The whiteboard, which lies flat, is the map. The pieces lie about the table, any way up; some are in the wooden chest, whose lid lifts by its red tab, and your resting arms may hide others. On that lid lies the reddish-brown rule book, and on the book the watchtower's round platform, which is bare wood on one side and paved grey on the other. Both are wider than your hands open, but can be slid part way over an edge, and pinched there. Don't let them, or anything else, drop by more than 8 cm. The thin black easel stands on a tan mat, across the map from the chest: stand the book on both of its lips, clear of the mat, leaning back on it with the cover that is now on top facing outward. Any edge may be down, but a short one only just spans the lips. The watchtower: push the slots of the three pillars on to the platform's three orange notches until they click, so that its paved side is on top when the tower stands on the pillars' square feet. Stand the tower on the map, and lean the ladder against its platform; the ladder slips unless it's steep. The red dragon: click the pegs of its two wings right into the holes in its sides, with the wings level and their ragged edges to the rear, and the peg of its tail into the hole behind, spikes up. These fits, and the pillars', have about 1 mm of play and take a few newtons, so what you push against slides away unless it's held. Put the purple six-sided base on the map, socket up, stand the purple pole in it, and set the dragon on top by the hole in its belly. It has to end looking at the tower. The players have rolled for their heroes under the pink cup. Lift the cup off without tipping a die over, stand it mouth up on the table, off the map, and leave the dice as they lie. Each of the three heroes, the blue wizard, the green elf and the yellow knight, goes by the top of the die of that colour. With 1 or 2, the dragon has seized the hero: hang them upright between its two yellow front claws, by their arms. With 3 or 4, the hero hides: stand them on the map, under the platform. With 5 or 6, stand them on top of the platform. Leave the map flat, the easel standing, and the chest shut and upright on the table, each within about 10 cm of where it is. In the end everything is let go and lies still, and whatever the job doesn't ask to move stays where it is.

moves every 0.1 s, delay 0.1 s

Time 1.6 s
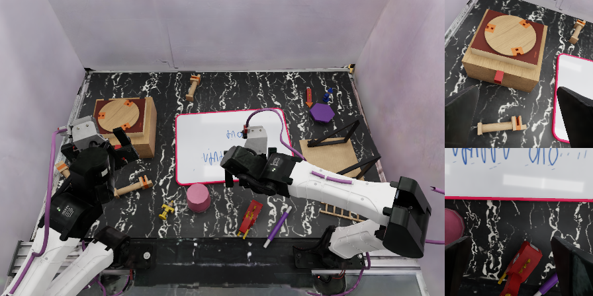C559 R520693344490575565599502512091 L430661352475524594595486529091

R458505485495494499500
R457506484494494499500
R457507482493493500500
R458506481493493500500
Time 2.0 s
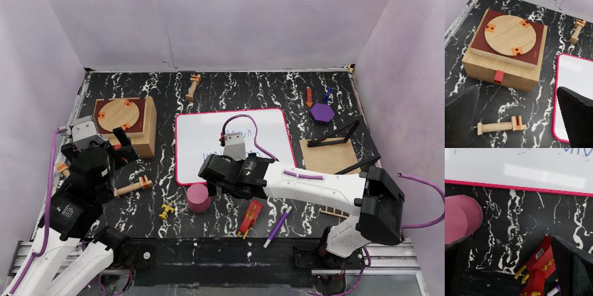C559 R508697340488579560598500519091 L430661352475524594595486529091

R458507481493493500500
R461506482493493499500
R465505484494494499500
R471503487495495499500
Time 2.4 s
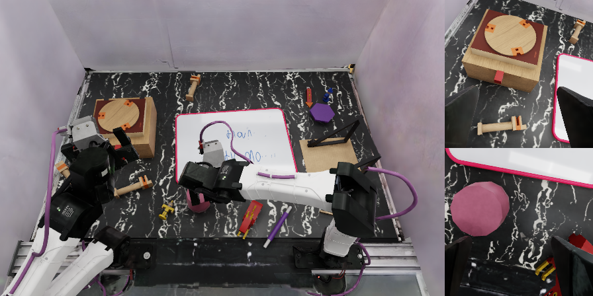C559 R496702334485583553596500527091 L430661352475524594595486529091

R480500490496497500500
R485501494497498500500
R488502498
R488503499499499500500
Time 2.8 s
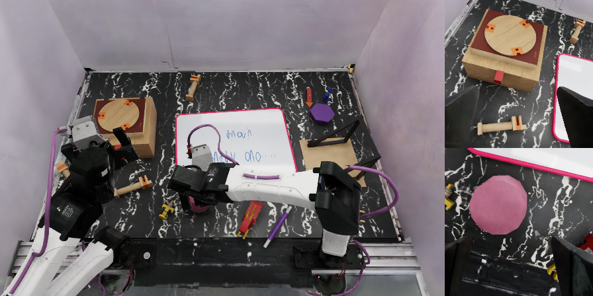C559 R491704332484586549595500531091 L430661352475524594595486529091

R488503500
R487501501500498501500
R486500502
R485499502500498503500
